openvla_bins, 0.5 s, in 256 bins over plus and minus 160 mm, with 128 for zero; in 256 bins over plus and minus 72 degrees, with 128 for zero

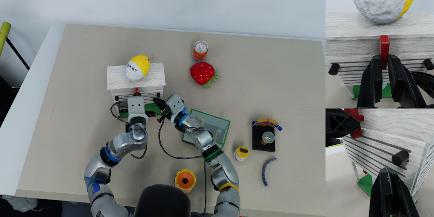R -25 -28 1007, -75 -53 38, 65 -67 34, 0. L -85 -43 955, -8 -77 63, 100 -6 5, 9. Camera 1058, 1 -44 -90

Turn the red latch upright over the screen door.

128 128 128 128 128 128 0 129 128 128 128 128 128 80
